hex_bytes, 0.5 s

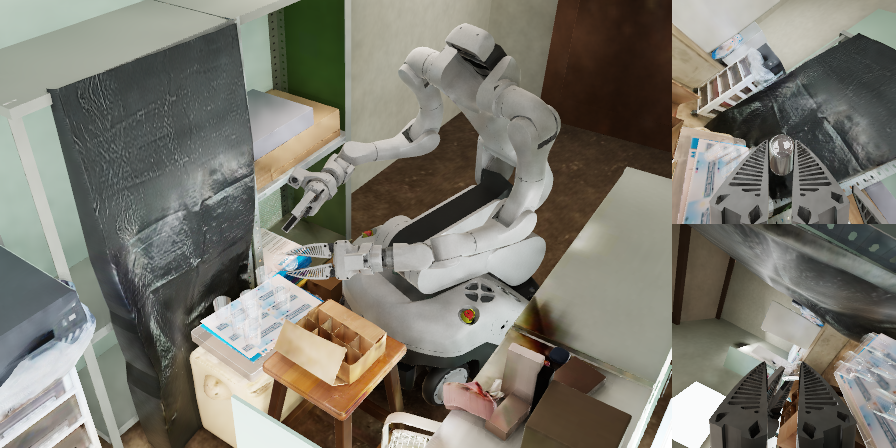R -124 1061 1570, -39 -3 -92, -43 89 15, 59. L -116 1098 1425, -99 10 6, -6 -84 55, 43. Camera 1272, 0 56 83, 100 0 0

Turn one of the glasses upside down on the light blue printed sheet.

77590269C5FB6594778375C160294CAC9789B15BE3
